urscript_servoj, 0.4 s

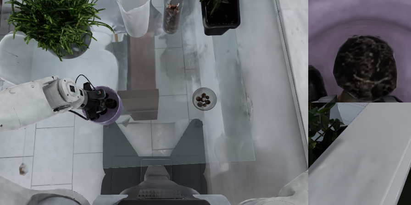R joints -13 -28 61 -45 10 37 80, 563 -500 409, 72 41 -56, 50 -87 1, 79. L joints 149 33 -109 -111 -58 19 -21, 336 233 44, 9 -30 -95, -96 -26 -1, 29. Camera 157 12 855, 22 0 -97, 0 -100 0
servoj([-0.2265, -0.4931, 1.0588, -0.7915, 0.1727, 0.6455, 1.3879]) # right
rq_move(0) # right
servoj([2.5997, 0.5711, -1.9046, -1.9371, -1.0156, 0.3379, -0.3728]) # left
rq_move(163) # left

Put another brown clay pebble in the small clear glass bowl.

servoj([2.6284, 0.5843, -1.9174, -1.9254, -1.0212, 0.3286, -0.3599]) # left
rq_move(160) # left
